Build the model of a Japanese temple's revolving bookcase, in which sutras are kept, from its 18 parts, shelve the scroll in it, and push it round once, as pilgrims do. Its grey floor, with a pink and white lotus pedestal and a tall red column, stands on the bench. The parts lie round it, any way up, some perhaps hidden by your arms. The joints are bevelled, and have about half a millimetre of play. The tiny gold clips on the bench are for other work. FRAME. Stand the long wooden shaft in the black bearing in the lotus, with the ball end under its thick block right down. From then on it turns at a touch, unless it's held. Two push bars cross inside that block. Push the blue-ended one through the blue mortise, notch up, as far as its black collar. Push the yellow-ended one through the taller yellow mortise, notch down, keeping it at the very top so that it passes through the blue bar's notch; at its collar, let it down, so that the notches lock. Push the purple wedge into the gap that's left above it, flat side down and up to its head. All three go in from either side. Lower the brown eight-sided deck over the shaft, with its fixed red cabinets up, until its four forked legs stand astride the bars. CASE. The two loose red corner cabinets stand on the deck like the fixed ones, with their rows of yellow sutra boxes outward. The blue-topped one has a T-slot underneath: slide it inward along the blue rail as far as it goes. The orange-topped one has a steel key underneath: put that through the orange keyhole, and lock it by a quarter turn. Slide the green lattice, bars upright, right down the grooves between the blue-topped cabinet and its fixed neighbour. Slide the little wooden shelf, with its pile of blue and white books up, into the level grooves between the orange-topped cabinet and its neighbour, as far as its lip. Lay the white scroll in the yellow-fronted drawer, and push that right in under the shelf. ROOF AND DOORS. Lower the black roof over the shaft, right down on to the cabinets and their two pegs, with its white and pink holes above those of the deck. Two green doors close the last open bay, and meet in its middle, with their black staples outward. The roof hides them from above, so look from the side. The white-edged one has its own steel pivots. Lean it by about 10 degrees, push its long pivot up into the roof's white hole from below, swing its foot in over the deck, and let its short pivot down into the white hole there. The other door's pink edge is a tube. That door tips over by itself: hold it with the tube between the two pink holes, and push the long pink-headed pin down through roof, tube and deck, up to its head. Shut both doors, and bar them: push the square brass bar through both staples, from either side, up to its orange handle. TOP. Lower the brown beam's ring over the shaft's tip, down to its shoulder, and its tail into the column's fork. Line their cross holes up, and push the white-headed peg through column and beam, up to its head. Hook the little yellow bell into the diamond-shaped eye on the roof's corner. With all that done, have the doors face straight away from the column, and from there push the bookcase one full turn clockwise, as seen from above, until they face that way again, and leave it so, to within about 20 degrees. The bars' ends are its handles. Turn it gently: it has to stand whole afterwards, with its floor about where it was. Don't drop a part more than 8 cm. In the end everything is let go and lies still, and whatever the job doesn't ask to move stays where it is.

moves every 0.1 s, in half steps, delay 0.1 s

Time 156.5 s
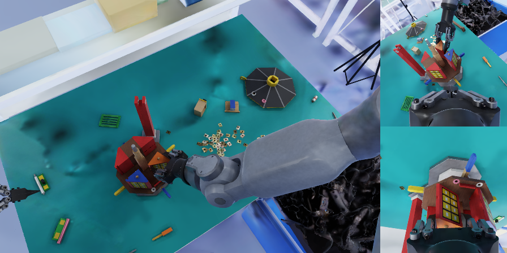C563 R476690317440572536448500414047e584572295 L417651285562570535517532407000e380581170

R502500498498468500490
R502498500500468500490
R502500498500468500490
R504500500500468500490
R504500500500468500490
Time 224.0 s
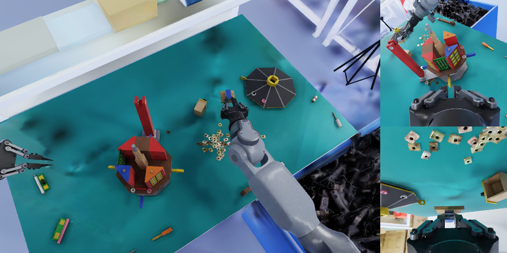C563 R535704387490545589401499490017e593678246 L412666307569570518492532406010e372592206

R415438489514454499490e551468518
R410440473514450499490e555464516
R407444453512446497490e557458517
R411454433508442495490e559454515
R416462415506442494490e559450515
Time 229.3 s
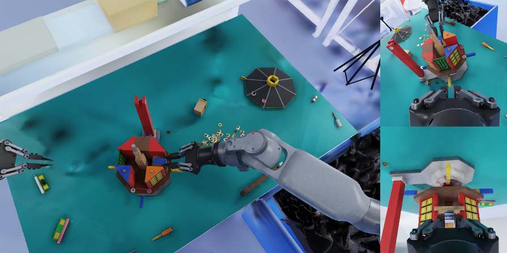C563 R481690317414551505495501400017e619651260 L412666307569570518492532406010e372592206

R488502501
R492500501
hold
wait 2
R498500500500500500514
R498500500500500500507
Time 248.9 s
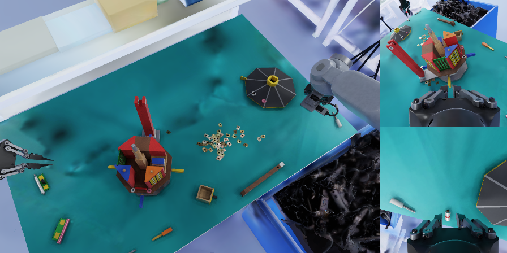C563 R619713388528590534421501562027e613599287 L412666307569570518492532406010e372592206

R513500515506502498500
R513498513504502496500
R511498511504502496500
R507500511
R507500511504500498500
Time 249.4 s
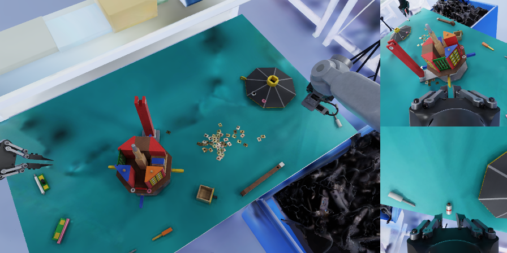C563 R622713391531588537423501563027e613601287 L412666307569570518492532406010e372592206

R507500511
R504500506
hold
hold
hold
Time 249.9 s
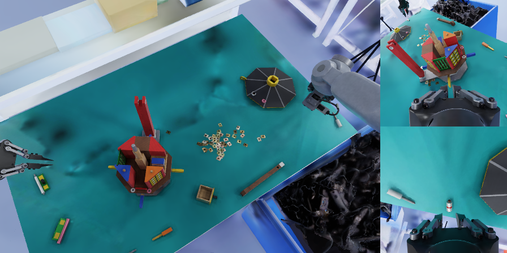C563 R623713392532587538423500564027e613602288 L412666307569570518492532406010e372592206

hold
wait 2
R506522506
R511542513500502500500
R515550513
R515544513
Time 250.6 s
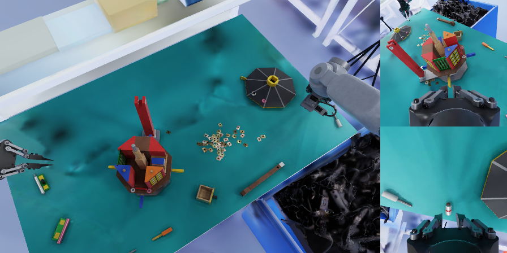C563 R624718394532587538423501563027e610606289 L412666307569570518492532406010e372592206

R513532511
R509524507
R506510506
R502506504
R500502502502502500473
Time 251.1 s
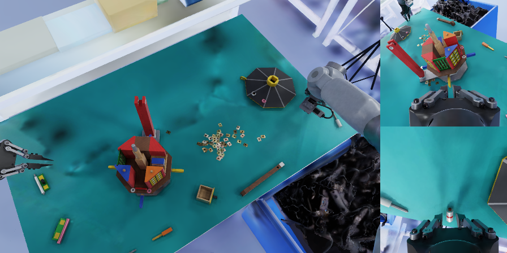C563 R627724396532587538423501564027e606612291 L412666307569570518492532406010e372592206

R498502500500502500473
R496502498500500500482
R498502498500500500488
R498502498500500502488
R498500498500500502488
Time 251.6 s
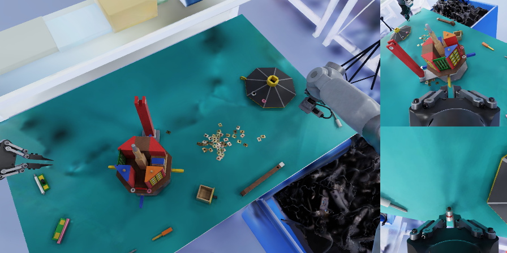C563 R626724397533586539423501564012e605612291 L412666307569570518492532406010e372592206

R498490498
R500480498
R502446502
R504420504
R502442506
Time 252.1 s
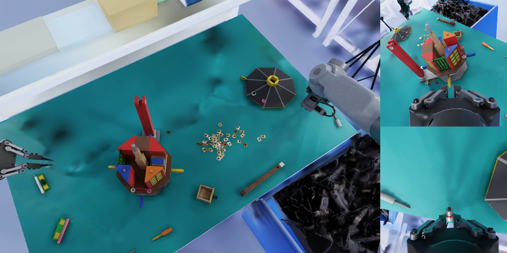C563 R626719396532587538423500564012e608608290 L412666307569570518492532406010e372592206

R500478504
hold
R506498500
R506498500
R506498500
R504498500
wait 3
R486498503500498500490e496498502
R439498505498490504490e489490507
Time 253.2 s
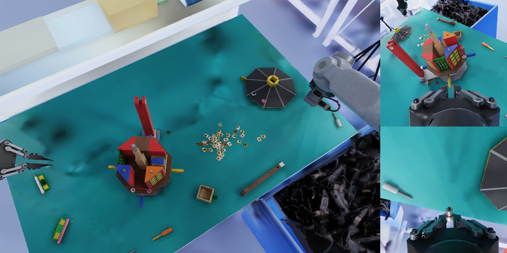C563 R626714396532587538423500564012e609604290 L412666307569570518492532406010e372592206

R371498506497478508490e479480514
R303496500495466512490e468468520
R259494483491456513490e458460523
R233490455489450513490e452452524
R223486420487444511490e446442522
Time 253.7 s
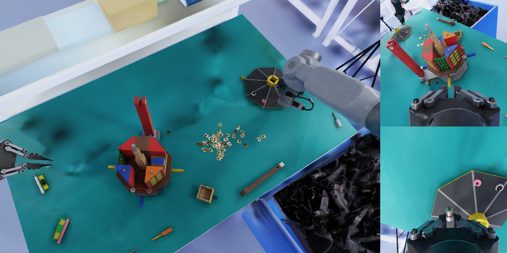C563 R587712395516590540410496543012e603597293 L412666307569570518492532406010e372592206

R229486380485442509490e442436517
R250486344483440507490e439430513
R284488312480440502490e437428509
R330492292478442496490e438428503
R375496283478446494490e440430497
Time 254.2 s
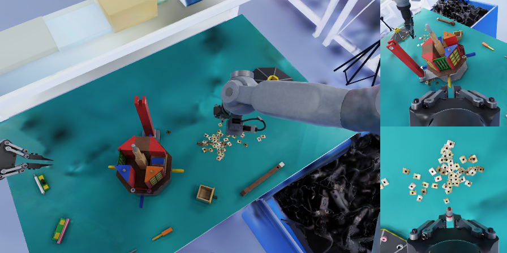C563 R526709361493595529400494496012e588581297 L412666307569570518492532406010e372592206

R421498283479452490490e442432491
R462500296479458488490e447438488
R488500320481464488490e453446486
R510500352485470487490e463456487
R515498387489478489490e471468490
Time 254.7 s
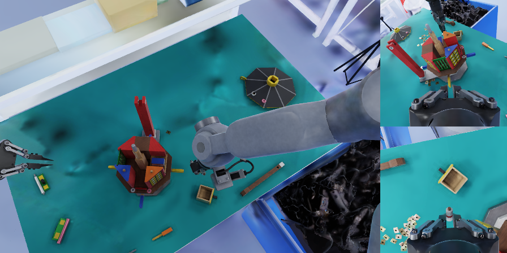C563 R512708313494599510408498460012e576566295 L412666307569570518492532406010e372592206

R514500431493488493490e483480493
R506500470496496498490e492490497
R501500492
hold
hold
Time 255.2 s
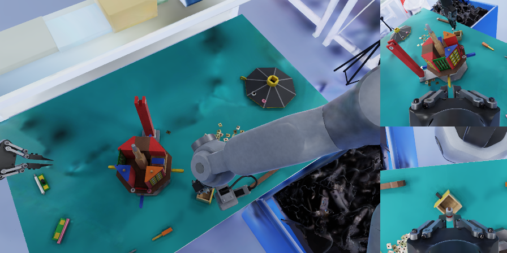C563 R514708301497600506411500454012e573563294 L412666307569570518492532406010e372592206

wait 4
R502518500502500500490
R502538500
R504544496500498500490e518554522
R502538500e526556520
R498522500
R496516500
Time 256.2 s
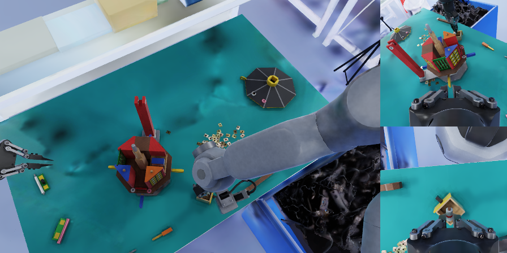C563 R515716301497600506412500453012e574571297 L412666307569570518492532406010e372592206

R498518504
R498522502e521540510
R500520502e525542510
R498516500
R498508502
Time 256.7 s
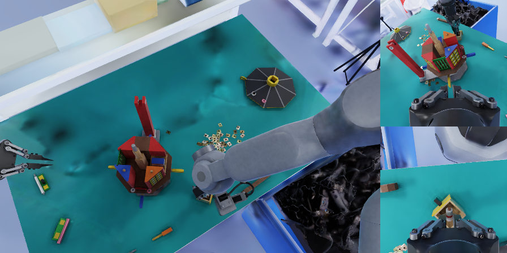C563 R515720301497600506412500453012e577578299 L412666307569570518492532406010e372592206

R498508504
R498510504e516524503
R500512502e518528503
R500512500
R498506502
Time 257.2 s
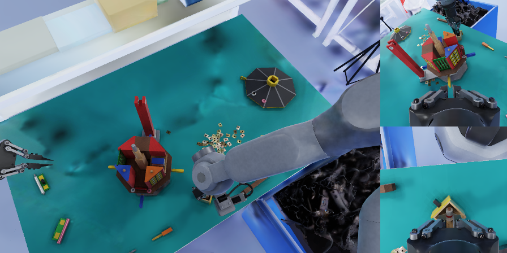C563 R514722301497600506412500453012e578582299 L412666307569570518492532406010e372592206

R498502504
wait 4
R500502502502500500514
R502502500502500500507
R502500498500500500505
hold
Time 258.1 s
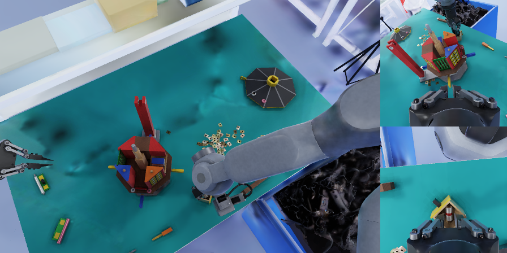C563 R514723301497600507412500453020e578582300 L412666307569570518492532406010e372592206

hold
hold
R500488500
R500476500
R500448498
R500426496
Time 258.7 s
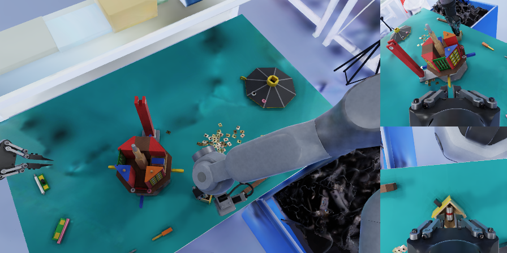C563 R515720301497600507412500453019e580581299 L412666307569570518492532406010e372592206

R498448500e525470486
R498482500e514494495
hold
hold
hold
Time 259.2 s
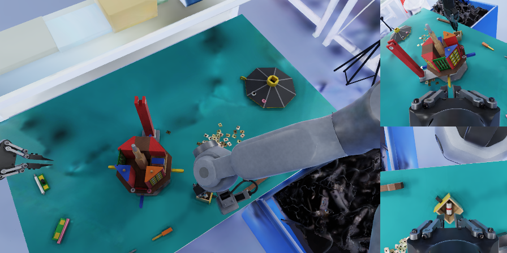C563 R515712300497600507412500453019e584576296 L412666307569570518492532406010e372592206

hold
R500496498494514506500
R502492498489530509500
R504490502487536511500
R504490502487536511500
R504492502487536513500
R504492502487536513500
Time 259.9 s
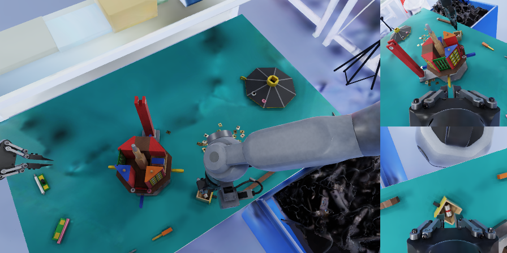C563 R516710299489599498403489478019e592577294 L412666307569570518492532406010e372592206

R506492500487536511500
R506492500487536511500
R508494501487536511500
R508496501487536511500
R508496501487536511500
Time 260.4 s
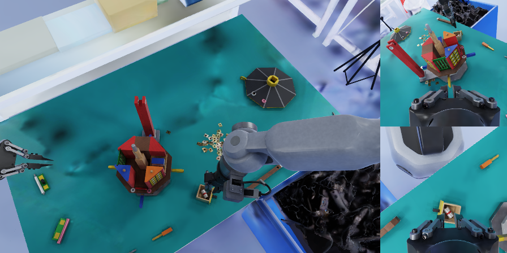C563 R517708299478597492403479511019e604580290 L412666307569570518492532406010e372592206

R508496499487536513500
R510496499487536513500
R512498497487536511500
R510500495487536511500
R511500493485536511500
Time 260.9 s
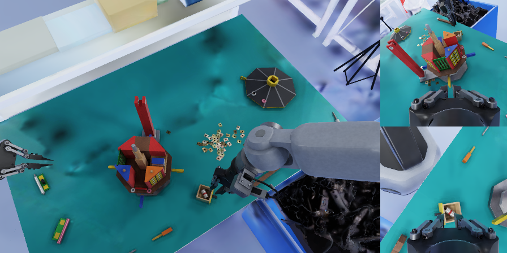C563 R520707299464593490415472544019e616585283 L412666307569570518492532406010e372592206

R513502493485534511500
R512502497487534511500
R512502495485536511500
R512502495485536511500
R512504495487536511500
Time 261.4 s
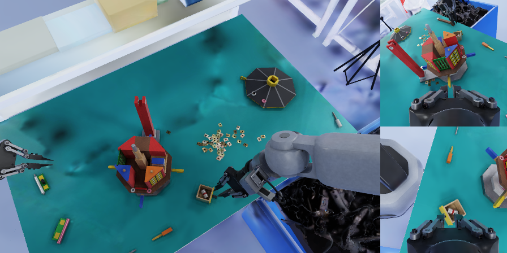C563 R522707298452587492436472571019e626590274 L412666307569570518492532406010e372592206

R513506493485536511500
R513506493485536511500
R512506495487536511500
R511506493485534511500
R511508493485534511500
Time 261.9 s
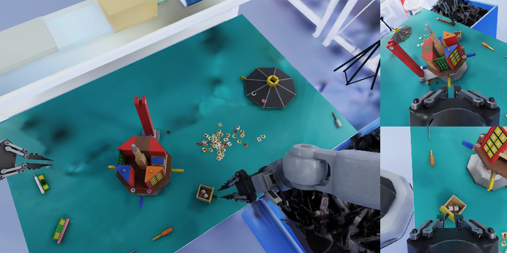C563 R525707297442581499465476591019e635595264 L412666307569570518492532406010e372592206

R510510497485536511500
R510510495485536511500
R510510495485536511500
R508510495485534511500
R509512493485534511500
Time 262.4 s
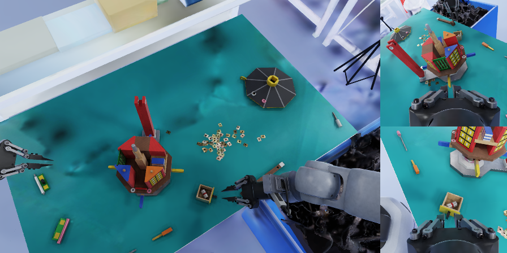C563 R527709297435575509498487599019e640599256 L412666307569570518492532406010e372592206

R506512494487534509500
R504510494492520505500
R502510494491520507500
R504510500487530509500
R504510494490522505500
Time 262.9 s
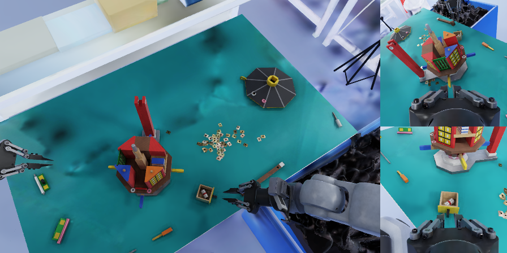C563 R528711297432571519523497597019e642601251 L412666307569570518492532406010e372592206

R500504494498506502500
hold
hold
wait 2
R488520503
R473538508
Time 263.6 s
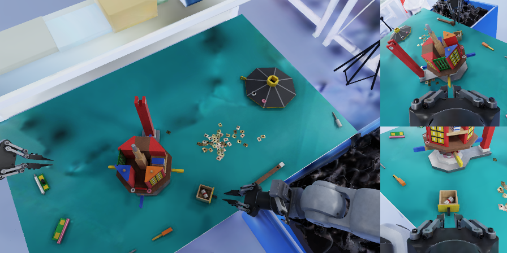C563 R528712296432570521529499596019e642602251 L412666307569570518492532406010e372592206

R469544508
R475540510
R481530509
R487522507
R492512505
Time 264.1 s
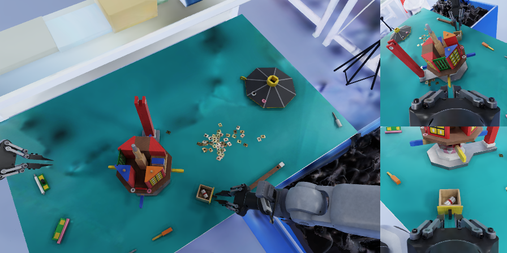C563 R522721298432571521529500596019e637606262 L412666307569570518492532406010e372592206

R496506506
R498502504500500500480
R498502504500500500480
R498500504500500500488
R500500502500500500494
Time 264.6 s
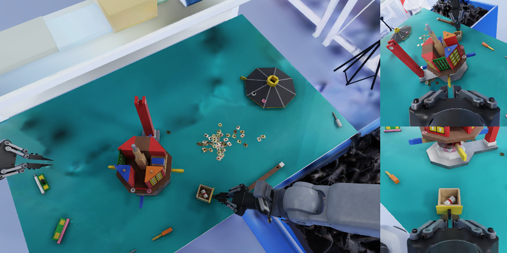C563 R522722298432571521529500596007e636607263 L412666307569570518492532406010e372592206

R500500502500500500494
R500500502500500500494
R500490502
R500478502
R498446502
R498422500
R494442502
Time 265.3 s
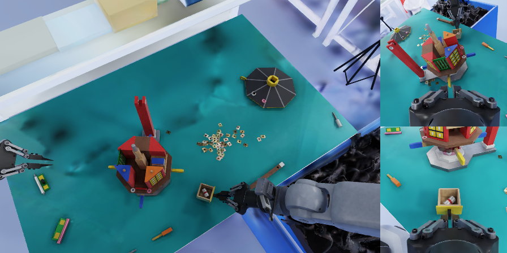C563 R522716298433571520529500596007e637605261 L412666307569570518492532406010e372592206

R494476500
R498496498
hold
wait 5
R482478523500490500494
R464456545500480498494
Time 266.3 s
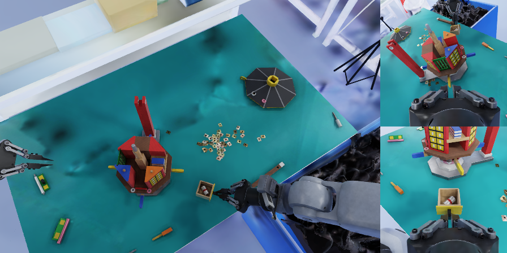C563 R521711298432571519528501596007e638602259 L412666307569570518492532406010e372592206

R454442571504476498494
R454444571504476498494
R456446571504478498494
R456444571504478498494
R460472547504486498494
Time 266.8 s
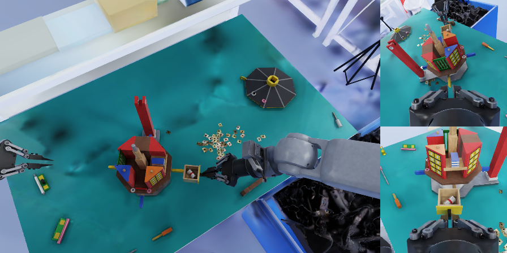C563 R510698311430572504507501600007e630597271 L412666307569570518492532406010e372592206

R468500526
R476516502
R484510501
R486504503
R484504505
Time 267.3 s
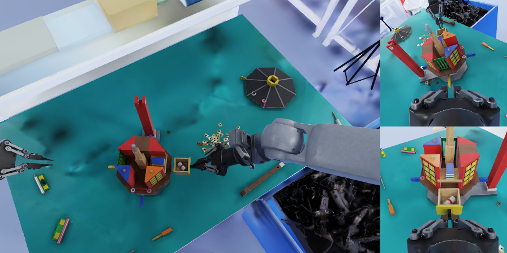C563 R503697316431572503503499600007e624596278 L412666307569570518492532406010e372592206

R484506503
R486506503
R488504501
R488504503
R488504503
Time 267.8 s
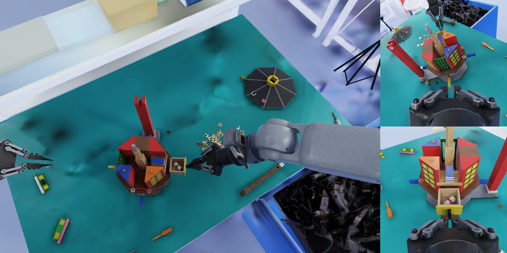C563 R500698316431572503503499600006e622597280 L412666307569570518492532406010e372592206

R490504501
R494502502
hold
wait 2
R496502502
R494504504500502500494
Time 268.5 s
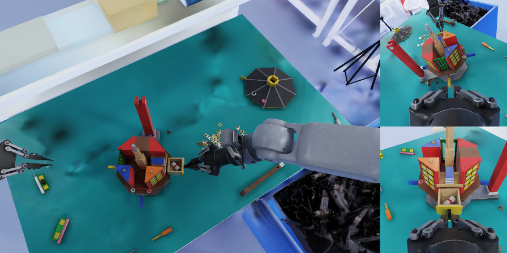C563 R499698316431572503503499600006e621597281 L412666307569570518492532406010e372592206

R492504501
R488502501
R486500501
R486500501
R482502501
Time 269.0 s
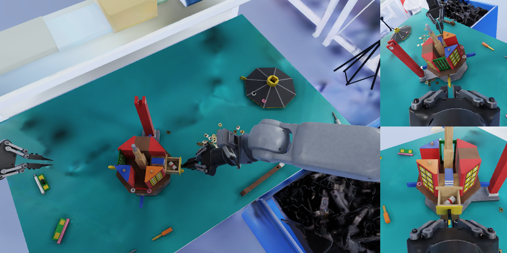C563 R496699316431572503504499600006e619598283 L412666307569570518492532406010e372592206

R478500502
R476500502
R476500502
R476502500
R478500500
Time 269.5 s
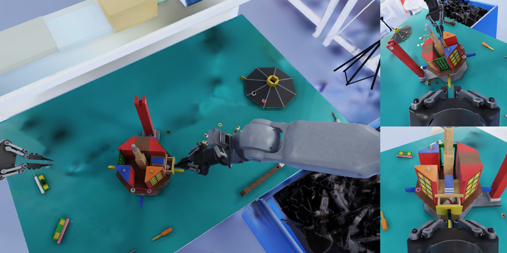C563 R491699317431572503504499600006e615598285 L412666307569570518492532406010e372592206

R482500501
R486500503
R488500501
R490500501
R488500501
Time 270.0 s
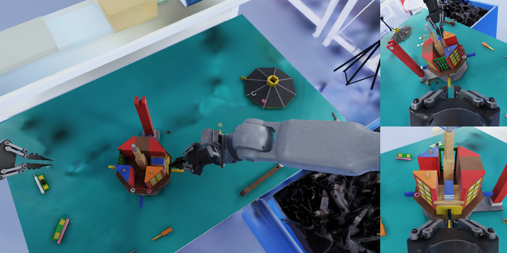C563 R487699317431572503504499600006e612599288 L412666307569570518492532406010e372592206

R488500501
R492500501
hold
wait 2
R498500498500500500514
R498500498500500500507
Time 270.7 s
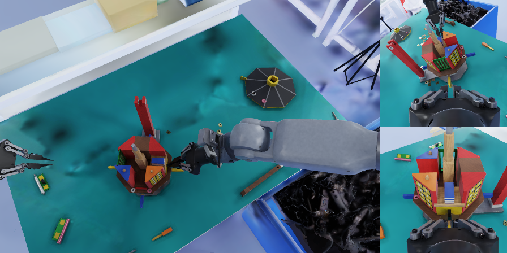C563 R485699317431572504504499600007e611599288 L412666307569570518492532406010e372592206

R498500500500500500505
hold
hold
hold
R510492499
R520484500
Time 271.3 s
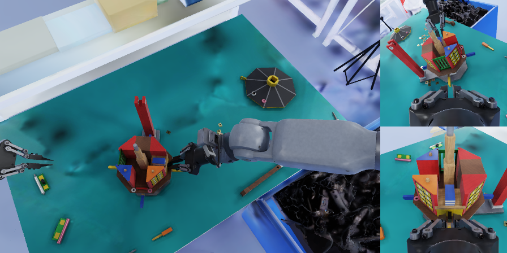C563 R485699317431572504504499600013e612599288 L412666307569570518492532406010e372592206

R534466501
R544458501
R534466501500500500540
R520482500500500500540
R508494499500500498530
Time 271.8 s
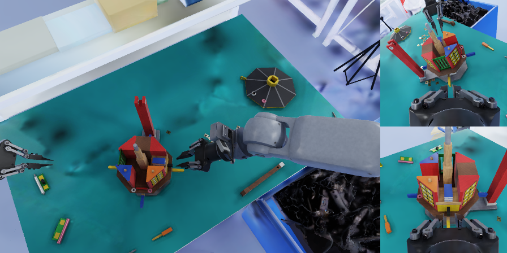C563 R492691317430572503504499600032e618595283 L412666307569570518492532406010e372592206

R506498500500500498511
hold
hold
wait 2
R504500520502506502500e502502498
R512500575502524504500e504510498
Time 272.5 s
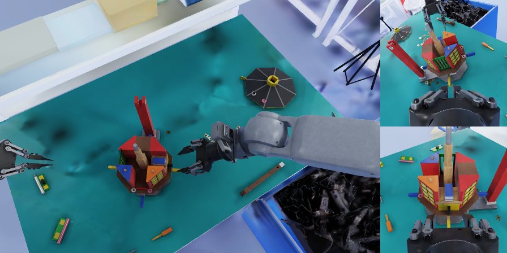C563 R493691317431572504504499600053e618595283 L412666307569570518492532406010e372592206

R536504649502550506500e506518496
R573508714503572508500e508526495
R622514753503588508500e511532493
R678522759502598506500e511534493
R730530741500604502500e511536491
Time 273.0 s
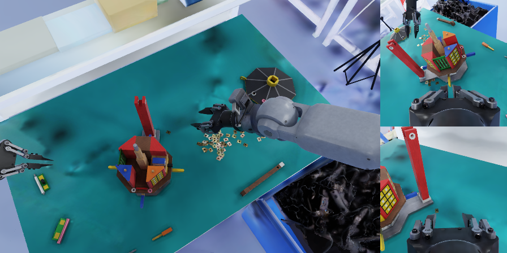C563 R511692362439567542557500582053e620600282 L412666307569570518492532406010e372592206

R656522637500562500500e506522494
R666526608498558498500e506520494
R714534609494576500500e504526494
R755542599494582496500e509528491
R706536553494564498500e509522491
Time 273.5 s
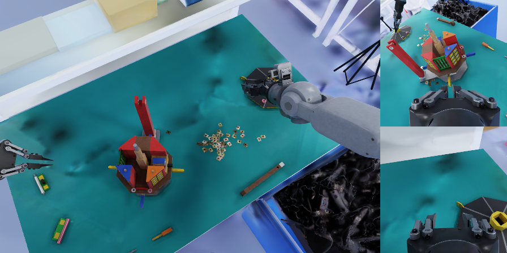C563 R561700399480569569596501527053e622606280 L412666307569570518492532406010e372592206

R624522524496538498500e504514494
R551508510498514500500e502506498
R512500503
hold
hold
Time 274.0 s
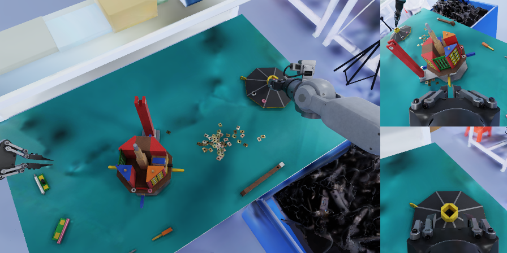C563 R583703403497571570600500504053e622609279 L412666307569570518492532406010e372592206

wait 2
R501518514
R500538528
R498546530500502498500
R502540526
R500530520
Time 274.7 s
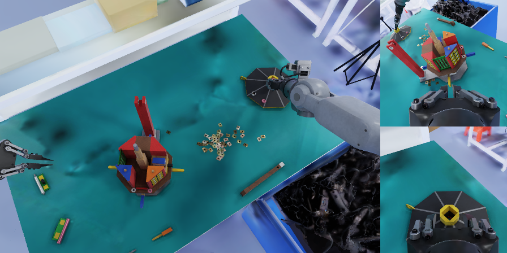C563 R583709408497571570600500503053e618612283 L412666307569570518492532406010e372592206

R501524514
R501514508
R500510504
R500504502500500500460
R496504500500500500460
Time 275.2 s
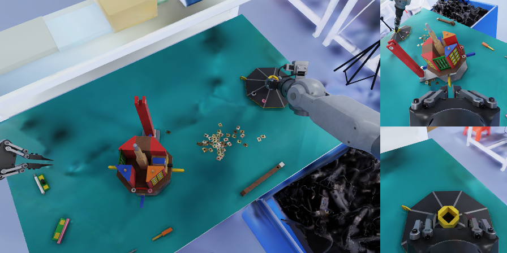C563 R583713411498571570600500503048e614615285 L412666307569570518492532406010e372592206

R498502500500500500460
R498504500500500500460
R498504500500500500460
R498502500500500500460
R498492498
R498480498
